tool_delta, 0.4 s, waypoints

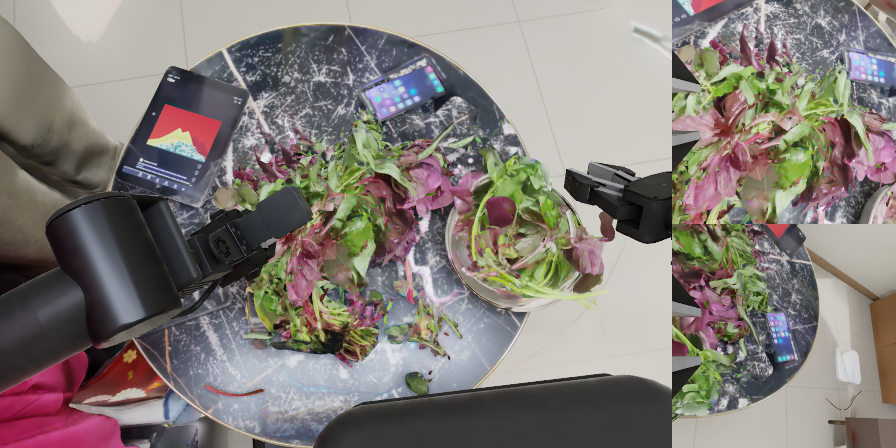R 315 630 237, -43 68 60, 90 27 34, 31. L -109 724 189, 22 88 41, 51 26 -82, 30. Camera 909, 0 96 27, 100 0 0

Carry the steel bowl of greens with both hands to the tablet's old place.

R491562500542470519499 L591632509505517540501
